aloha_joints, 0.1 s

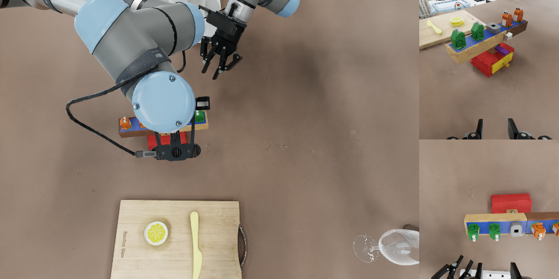R joints 46 -20 64 -126 141 -327, 517 -25 234, -49 0 -87, 3 -100 -2, 41. L joints -6 -110 -103 -133 -62 -41, 317 64 88, 54 -42 -73, -61 -79 0, 38. Camera 848 10 803, -39 5 -92, 5 100 4
[-0.110, -1.919, -1.804, -2.330, -1.081, -0.721, 0.43, 0.806, -0.357, 1.116, -2.201, 2.463, -5.703, 0.47]

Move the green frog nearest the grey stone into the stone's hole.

[-0.110, -1.919, -1.804, -2.330, -1.081, -0.721, 0.43, 0.788, -0.381, 1.145, -2.166, 2.423, -5.538, 0.47]
